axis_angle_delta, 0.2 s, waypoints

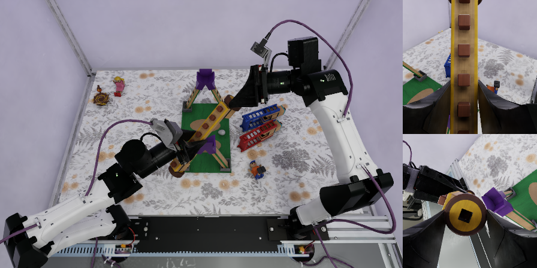R 268 -72 383, 13 94 -30, 67 -31 -68, 52. L 200 25 302, 56 -82 9, -83 -56 2, 31. Camera -169 11 944, 51 1 -86, 1 -100 -1

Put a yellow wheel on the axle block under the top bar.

right position: 0.0 -0.2 0.4; rotation: 0.59 -0.74 -0.34 1.3; gripper: 1.1
left position: 0.5 0.5 -1.3; rotation: 0.58 0.50 0.65 3.2; gripper: 0.0
